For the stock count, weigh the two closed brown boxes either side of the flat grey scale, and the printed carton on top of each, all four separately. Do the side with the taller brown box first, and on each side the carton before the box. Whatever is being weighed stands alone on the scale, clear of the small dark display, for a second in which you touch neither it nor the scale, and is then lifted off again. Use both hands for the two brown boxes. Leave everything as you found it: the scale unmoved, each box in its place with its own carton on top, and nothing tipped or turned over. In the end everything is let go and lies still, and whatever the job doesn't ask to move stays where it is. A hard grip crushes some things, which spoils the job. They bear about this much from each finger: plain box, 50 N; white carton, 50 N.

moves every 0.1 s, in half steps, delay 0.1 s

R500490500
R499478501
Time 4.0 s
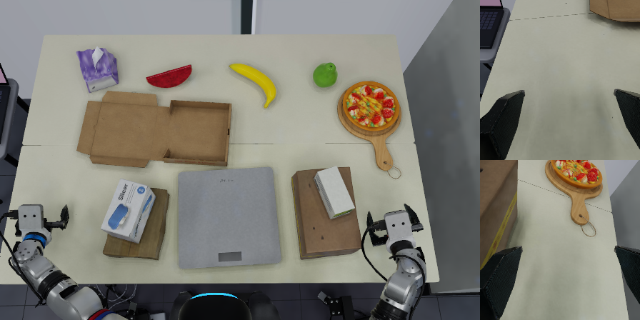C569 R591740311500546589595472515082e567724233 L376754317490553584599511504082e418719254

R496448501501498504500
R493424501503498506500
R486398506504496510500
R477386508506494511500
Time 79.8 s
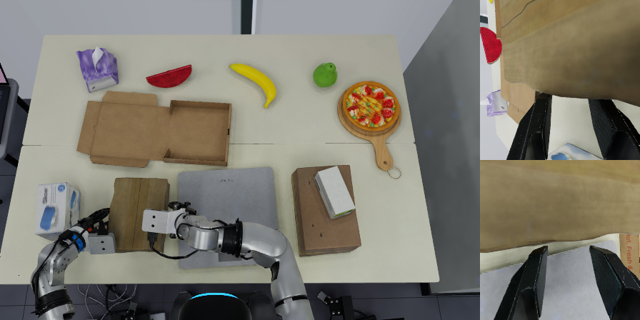C569 R457747311454579540512460591037e517708282 L421748310542561567498575433031e414720238

R530478496501480513500 L596488506504508496500
R534482497500480514500 L599490506504508496500
R541484499501478513500 L606492507503508494500
R541484499501478513500 L606494507503508494500
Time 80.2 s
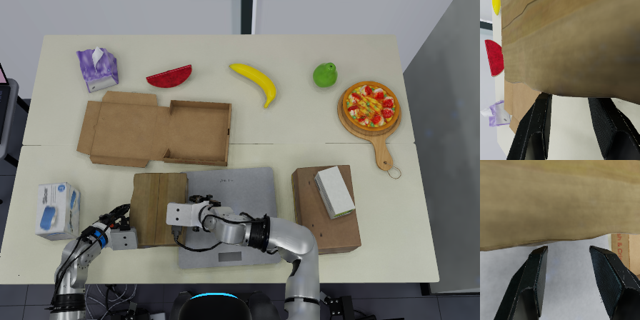C569 R470746314452579538509461592037e530706283 L434747313542560568501575434031e415722236

R541484499503478511500 L606494507504508496500
R542486497500478511500 L607494506504508496500
R542490500500476511500 L606496504504506496500e527540530
R542492500500476511500 L606498504504506496500e531544534
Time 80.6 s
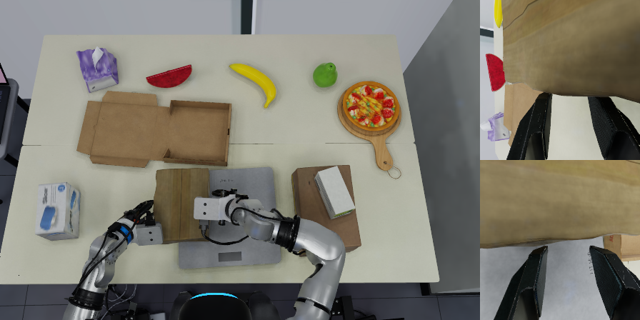C569 R484745317450578537506461592037e544704280 L448748315543559568504574433031e417726239

R531494497501476510500 L595498502504508496500
R518506496501478510500 L582508500506510497500
R510520493500480508500 L572522499506510497500
R494530492500484508500 L557528497506510497500
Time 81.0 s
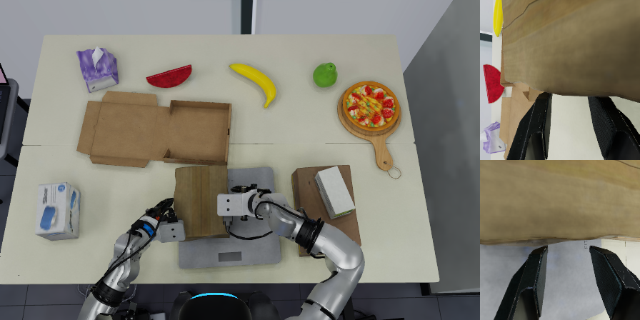C569 R495747320447578534501460592037e552704276 L459750317542559569506574433031e421731244

R482530490501486510500e499534496 L542528497507510499500
R472518489501488510500e494528500 L533514496507510499500
R476502490501488510500 L524504496507512499500
R482494493501488510500 L517496494507512496500
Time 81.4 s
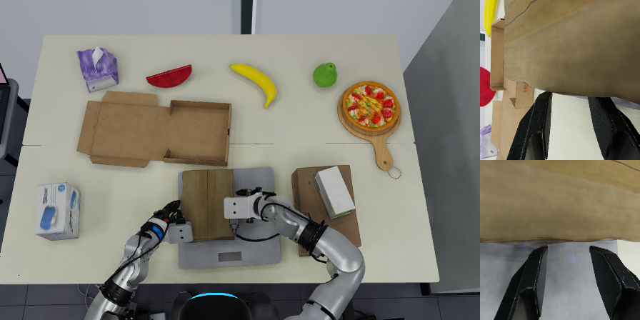C569 R498754319447578533499461592037e553708274 L462756317541560569506574433031e423734244

R490496490501490510500 L510494493507512496500
R499494493500492508500 L504490493504510496500
R501492493499494507500 L500490494504508499500
R506494497500496506500 L494490497504506499500
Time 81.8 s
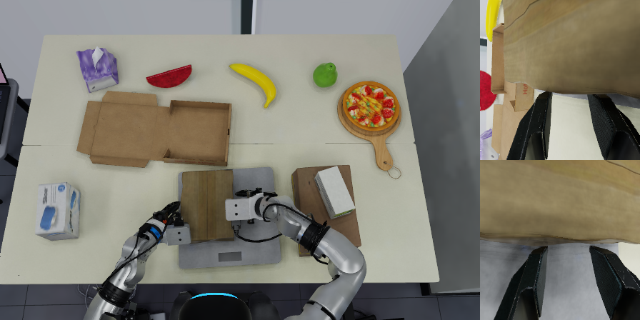C569 R497754319443576531496460592037e554708274 L462756316544558568505575434031e423733243

R508498497 L496492499
R514500500 L490492501
R518502501 L484496501
R518502501 L484496501
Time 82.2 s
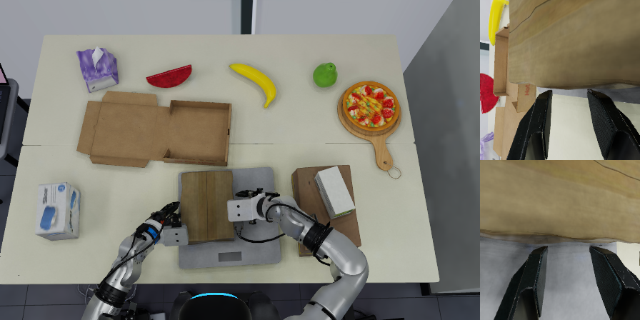C569 R498753318441575530495459591037e555708273 L461756316547557568504575434031e422733242

R514502503 L492496500
R510500501 L497496500
R507502501
R507502501 L497498500
